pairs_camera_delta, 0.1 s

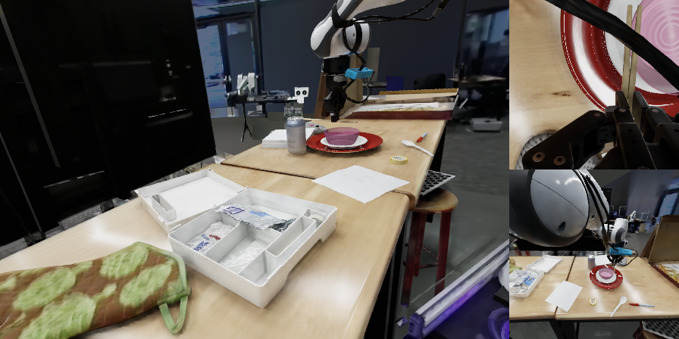R 304 -193 1004, 8 93 35, -69 31 -65, 11. Camera 286, -10 -93 -35

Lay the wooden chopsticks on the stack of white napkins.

position x=-49 y=+3 z=+11 rotation rx=+0.5 ry=+6.8 rz=+1.4 grip=-11
